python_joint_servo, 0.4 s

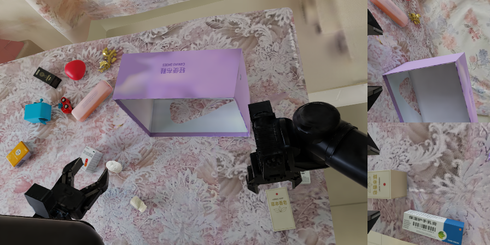R joints -37 -46 68 -97 -150 54 -88, 253 -182 95, -28 -4 -96, 19 -98 -1, 75. L joints 65 54 1 -137 26 1 23, 266 245 177, 87 -23 -43, -31 -94 -14, 70. Camera 155 -198 890, 29 28 -91, 8 -96 -27
right.servo_j([-0.644, -0.804, 1.178, -1.701, -2.621, 0.946, -1.531])
right.gripper.move(0.075)
left.servo_j([1.131, 0.936, 0.022, -2.390, 0.446, 0.014, 0.399])
left.gripper.move(0.070)

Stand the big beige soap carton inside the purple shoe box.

right.servo_j([-0.761, -0.811, 1.332, -1.690, -2.633, 0.920, -1.464])
right.gripper.move(0.074)
left.servo_j([1.178, 0.907, 0.074, -2.384, 0.502, -0.009, 0.354])
